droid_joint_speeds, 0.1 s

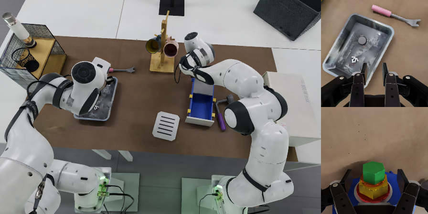R joints 16 37 6 -85 -21 104 39, 624 -235 31, -13 -37 -92, -12 -92 38, 76. L joints -9 -41 -11 -151 10 130 -45, 414 319 252, 40 18 -90, 43 -90 0, 30. Camera -40 12 1045, 41 1 -91, 6 -100 1

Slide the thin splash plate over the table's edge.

[0.01, 0.00, -0.01, -0.01, 0.00, 0.00, 0.00, 0.13, 0.00, 0.00, 0.00, 0.00, 0.00, 0.00, 0.00, 0.66]
